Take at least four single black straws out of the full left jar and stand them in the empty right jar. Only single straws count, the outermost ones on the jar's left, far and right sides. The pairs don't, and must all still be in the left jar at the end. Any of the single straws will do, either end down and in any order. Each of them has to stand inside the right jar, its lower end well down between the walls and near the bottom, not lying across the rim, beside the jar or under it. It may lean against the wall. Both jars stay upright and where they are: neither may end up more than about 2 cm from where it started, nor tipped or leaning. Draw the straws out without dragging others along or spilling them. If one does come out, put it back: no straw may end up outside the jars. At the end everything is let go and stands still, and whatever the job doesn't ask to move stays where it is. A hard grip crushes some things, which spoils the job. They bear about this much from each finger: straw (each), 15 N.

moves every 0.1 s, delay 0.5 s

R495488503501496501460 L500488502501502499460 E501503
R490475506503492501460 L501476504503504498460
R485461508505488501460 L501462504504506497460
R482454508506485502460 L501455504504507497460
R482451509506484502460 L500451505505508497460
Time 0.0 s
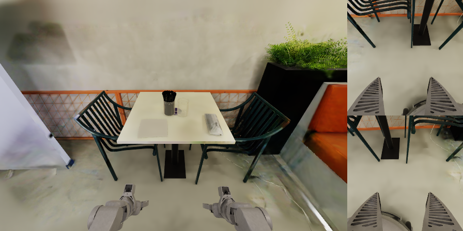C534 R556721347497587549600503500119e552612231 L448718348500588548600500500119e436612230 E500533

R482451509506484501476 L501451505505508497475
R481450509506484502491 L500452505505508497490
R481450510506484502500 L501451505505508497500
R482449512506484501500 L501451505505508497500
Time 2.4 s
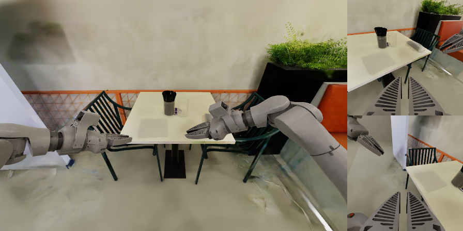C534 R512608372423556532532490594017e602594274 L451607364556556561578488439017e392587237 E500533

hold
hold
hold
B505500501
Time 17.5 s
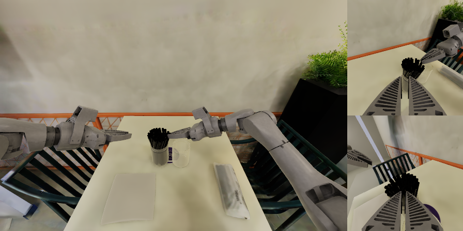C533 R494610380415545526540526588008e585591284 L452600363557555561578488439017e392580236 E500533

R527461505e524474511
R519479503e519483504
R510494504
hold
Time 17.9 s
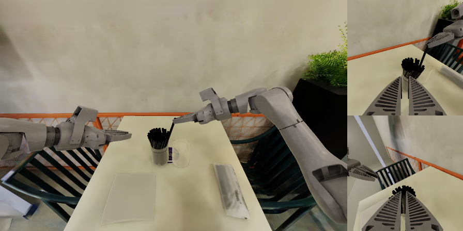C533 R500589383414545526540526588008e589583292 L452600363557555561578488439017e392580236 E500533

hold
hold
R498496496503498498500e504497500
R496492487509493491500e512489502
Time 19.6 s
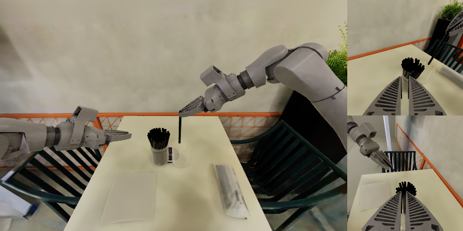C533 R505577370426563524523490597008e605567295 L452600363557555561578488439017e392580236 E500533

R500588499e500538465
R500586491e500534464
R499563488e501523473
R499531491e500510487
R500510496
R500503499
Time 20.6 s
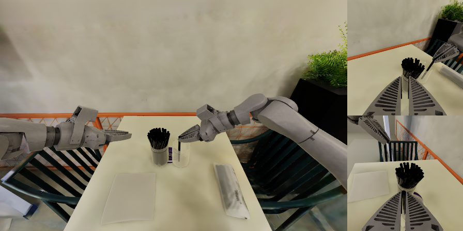C533 R505613370426563524523490597008e606581281 L452600363557555561578488439017e392580236 E500533

hold
R501507500
R502513501499500499500
R502510501
R500502500500500500512
R498498500500499501512
R499498500500499501508
hold
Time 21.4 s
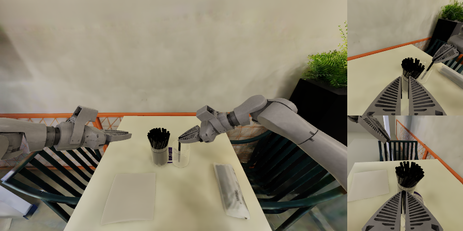C533 R506616370426563524523490597008e606581281 L452600363557555561578488439017e392580236 E500533

R499498499
R499498499
R499486499
R499475499
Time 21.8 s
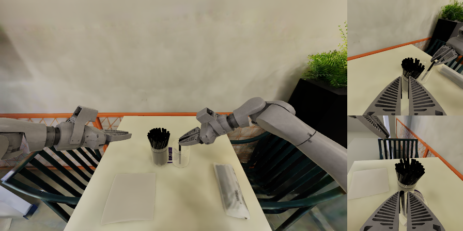C533 R506617371426563523523491597019e606581280 L452600363557555561578488439017e392580236 E500533

R498463512494500504500
R497458522488499508500
R494457540487499511500
R491459549487498511500
R493472533493499507500e481472535
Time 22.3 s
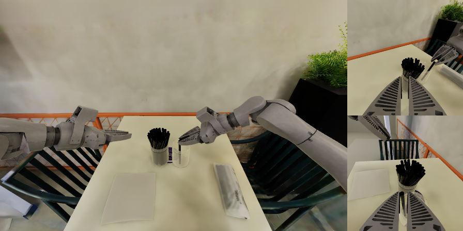C533 R506612370426563523522491597019e604579284 L452600363557555561578488439017e392580236 E500533

R496482516e497484513
R502494505
R502499503
R501500502
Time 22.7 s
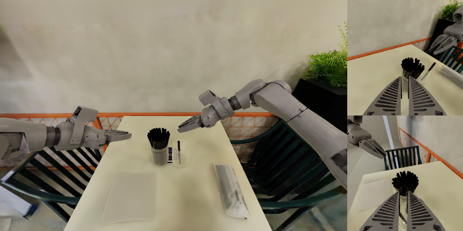C533 R504600381418556508520514597019e598573296 L452600363557555561578488439017e392580236 E500533

hold
hold
hold
hold
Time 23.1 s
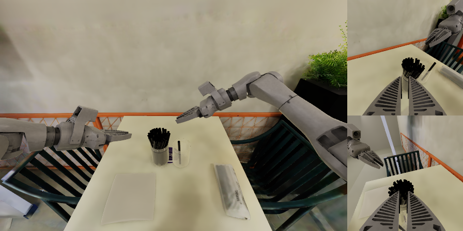C533 R503595384417555508519515597019e595568302 L452600363557555561578488439017e392580236 E500533

R498506498499499501500e500501499
R492523494496498502500e500503498
R489540492494498504500e499505497
R491546495494500505500e500506496
R497542499495502504500e500505496
R502528502497502503500e500502498
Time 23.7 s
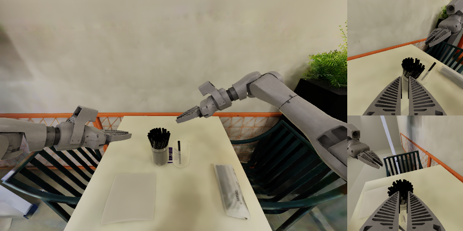C533 R502596384416554508519515597019e595568302 L452600363557555561578488439017e392580236 E500533

R502510503e500500500
R501500503
hold
hold
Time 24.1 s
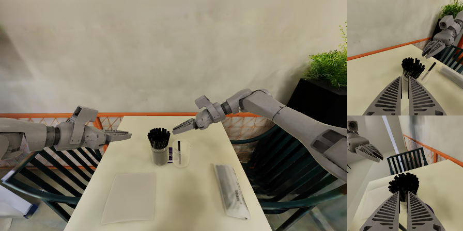C533 R498614381413550502516525595019e595570301 L452600363557555561578488439017e392580236 E500533

hold
R495503501
R490506502
R488508501
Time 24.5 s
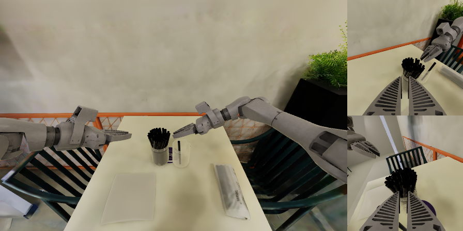C533 R499616382413548502517526595019e594570300 L452600363557555561578488439017e392580236 E500533

R487505501
R486503502
R490502501
R495502500e500495503
R498502499e503494503
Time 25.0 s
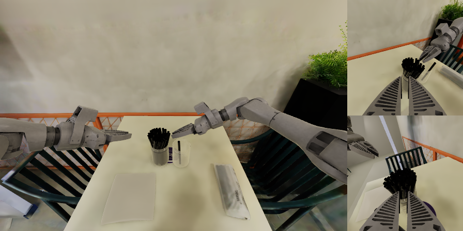C533 R496618383412548503517526595019e592571301 L452600363557555561578488439017e392580236 E500533

R501497503500500499490
R501498501500500499490
R500500499500500500495
R499501498
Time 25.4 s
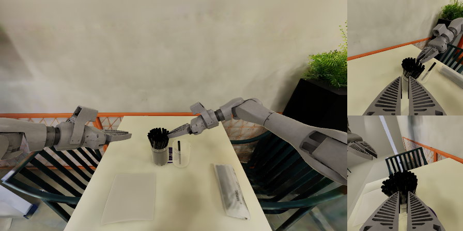C533 R492619382412548502517527595019e591571302 L452600363557555561578488439017e392580236 E500533

R500502499
hold
R501495500
R501490502
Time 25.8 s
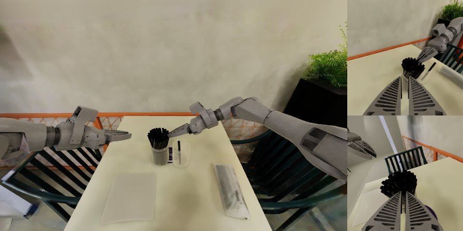C533 R492618383413549502517526595009e591569303 L452600363557555561578488439017e392580236 E500533

R504472506
R506456511
R509445514
R511441515
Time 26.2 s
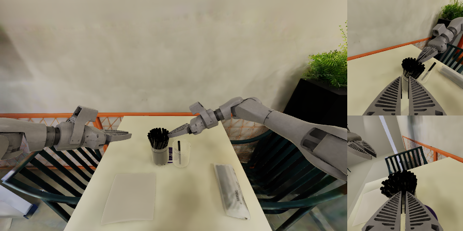C533 R492618383413549502517526595008e591569303 L452600363557555561578488439017e392580236 E500533

R511440516
R511442517
R516451514e502466512
R521460512e505469508
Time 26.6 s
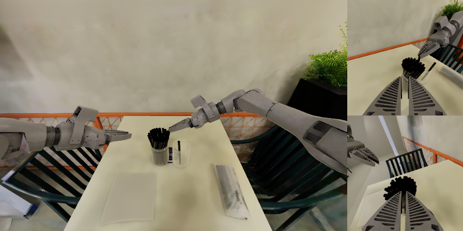C533 R494605386413549502517527595008e592563306 L452600363557555561578488439017e392580236 E500533

R517474510
R506486506
R501497501
hold
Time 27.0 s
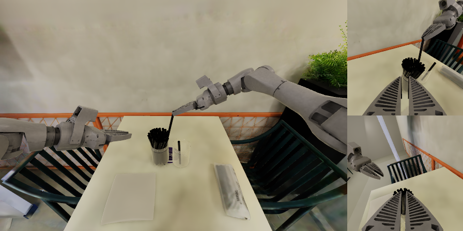C533 R499585390413548501516528595008e592553311 L452600363557555561578488439017e392580236 E500533

hold
hold
hold
hold
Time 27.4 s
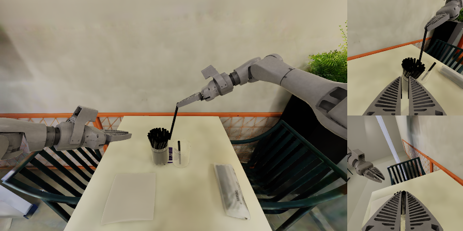C533 R503579393413549502517527595008e593548312 L452600363557555561578488439017e392580236 E500533

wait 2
R501499499e503500499
R506498497502501499500e511500494
R512496494505501497500e522501488
R518496490507502496500e530501482
R522498487508503495500e535501477
R523500483507503495500e535500474
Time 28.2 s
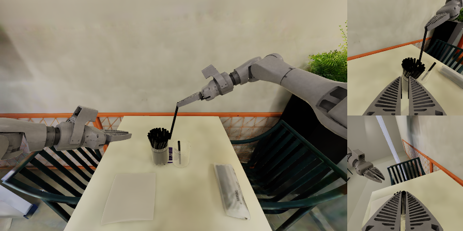C533 R503579393413549502517527595008e595547311 L452600363557555561578488439017e392580236 E500533

R521502482507502495500e531499475
R517503484506502495500e524499479
R512502489503501496500e515499486
R506503495e506499494
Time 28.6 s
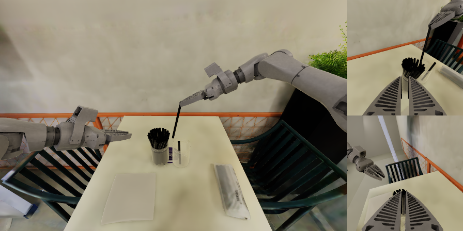C533 R508576389415552509520516597008e603547306 L452600363557555561578488439017e392580236 E500533

R503502499
R502501500
hold
hold
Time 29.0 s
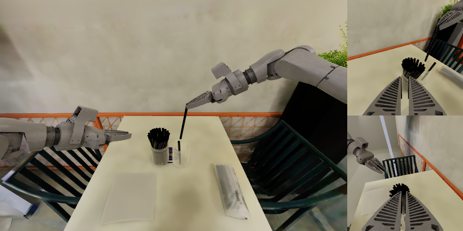C533 R514577383418556514522507597008e613547299 L452600363557555561578488439017e392580236 E500533

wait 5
R500522503e500510496
R500571507e497531490
R500614501e494548483
R498603490e495543482
R497553489e498523488
R498515496
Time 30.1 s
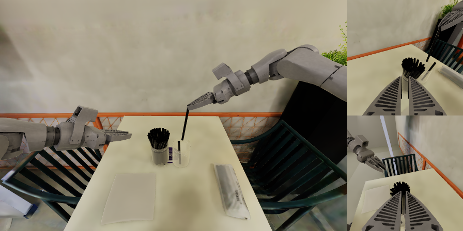C533 R515579384419557515522506597008e613550297 L452600363557555561578488439017e392580236 E500533

R499502500
hold
hold
hold
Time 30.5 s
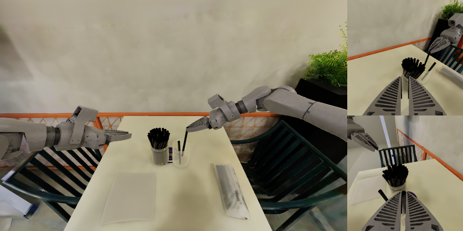C533 R515612383419557515522507597008e612560293 L452600363557555561578488439017e392580236 E500533

hold
R500506501
R500511502501501501500
R500509500501501501512
R500505499500500500512
R501501500500500500508
R500500500
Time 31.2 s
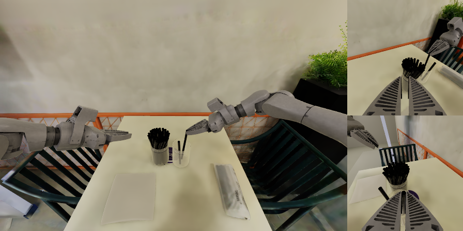C533 R515614383419557515522507597008e612562292 L452600363557555561578488439017e392580236 E500533

hold
hold
R501488500
R501476500
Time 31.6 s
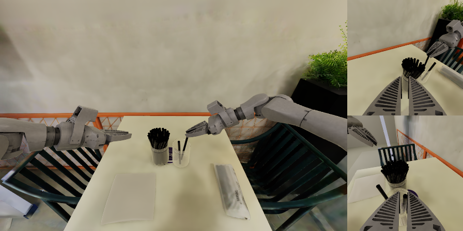C533 R515616384419556516523506597019e611563292 L452600363557555561578488439017e392580236 E500533

R512462498501507501500
R522457494502515501500
R539466486502518500500
R549475480502518500500
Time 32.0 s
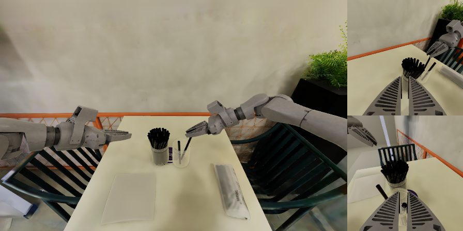C533 R515615383419556515523506597019e613562290 L452600363557555561578488439017e392580236 E500533

R553477480502518500500
R552476480502518500500
R552474481502518500500
R556485470499521501500e495550438
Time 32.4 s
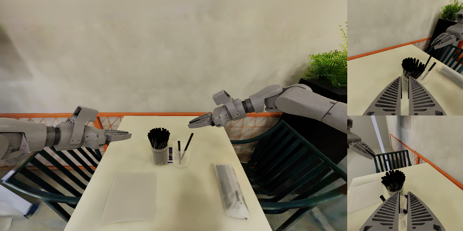C533 R521598382421553530538504592019e622555281 L452600363557555561578488439017e392580236 E500533

R550496468496519502500e494547444
R552498472496518502500e496539447
R556505478496517501500e498527450
R549512481495514500500e500518459
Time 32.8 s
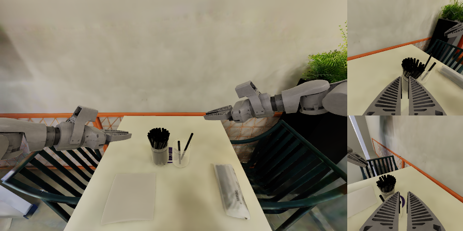C533 R536583381427549549554497584019e631548264 L452600363557555561578488439017e392580236 E500533

R535519484494510500500e500510470
R514525487494504500500
R502512493497500500500
R500502498
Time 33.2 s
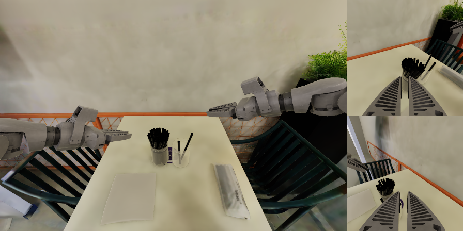C533 R539577377431546555561497579019e631556257 L452600363557555561578488439017e392580236 E500533

hold
hold
hold
hold
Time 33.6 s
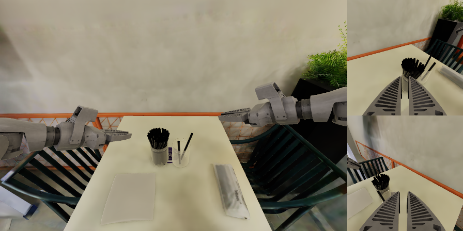C533 R548582373435549558567501574019e631559250 L452600363557555561578488439017e392580236 E500533

L501502502501501500500e500500499
L503508508503501501500e502502497
L505517515506501502500e505505494
L507524519509501503500e507508490
L511530517510502504500e509509488
L517532512510503504500e510510487
L521531506510504503500e510509486
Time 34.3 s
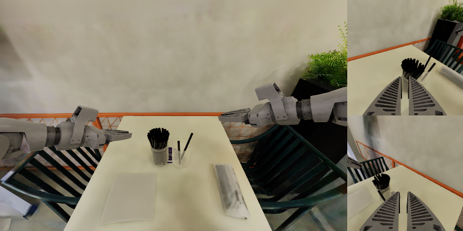C533 R548582373435549558567501574019e631559250 L453600364557554562577490437017e393581236 E500533

L522527501510504502500e509508486
L519522497507503502500e508506488
L512515496504502501500e505504492
L504506498e502501496
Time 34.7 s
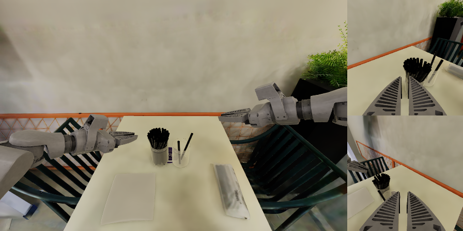C533 R548582373435549558567501574019e631559250 L458611371556548567575503434017e395584233 E500533

L500503500
hold
hold
hold
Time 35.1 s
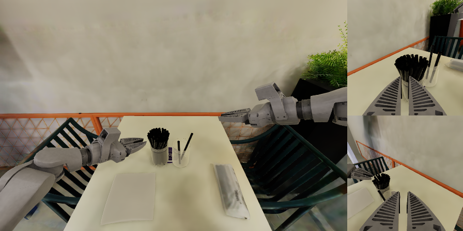C533 R548582373435549558567501574019e631559250 L466619371559543569572512432017e398586229 E500533

hold
L504501504
L508500509
L506498510
L505497510
L507497510
L505497508
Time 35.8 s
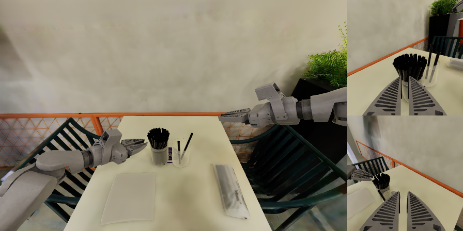C533 R548582373435549558567501574019e631559250 L467620371559543569572512431017e398587229 E500533

L501498505
L500499503
L500500502500500501491
L500500501500500501491
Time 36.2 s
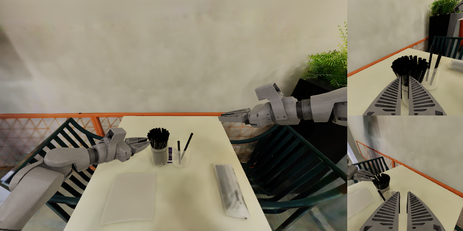C533 R548582373435549558567501574019e631559250 L470619375559542569572512431017e399588233 E500533

hold
hold
hold
hold
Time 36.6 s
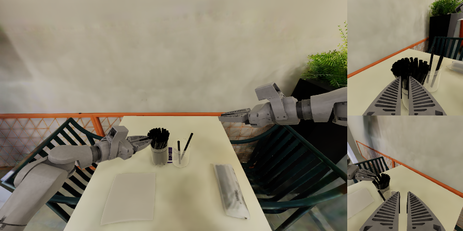C533 R548582373435549558567501574019e631559250 L471619376559542569572512431011e399588235 E500533

L499494499
L499488497
L498472492
L499460487
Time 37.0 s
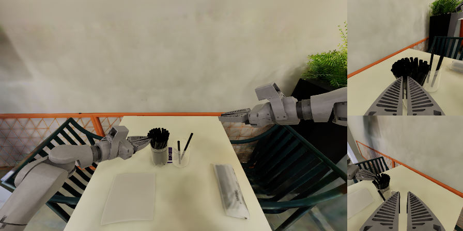C533 R548582373435549558567501574019e631559250 L471619376558543569572513431008e399588235 E500533

L499452483
L499449481
L498445482
L498444482
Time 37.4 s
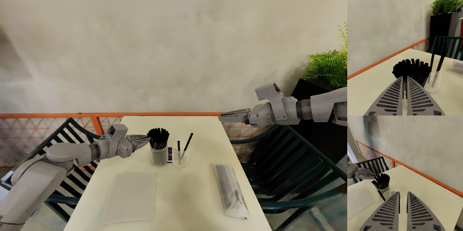C533 R548582373435549558567501574019e631559250 L469613375558543570572513432008e398587235 E500533

L498444482
L498445482
L498449485
L499453487
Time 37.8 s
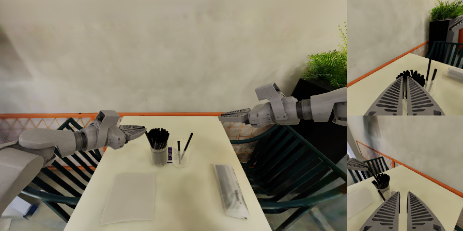C533 R548582373435549558567501574019e631559250 L467593369558543570572513432008e395584235 E500533

L500472492e490486508
L498491499
hold
hold
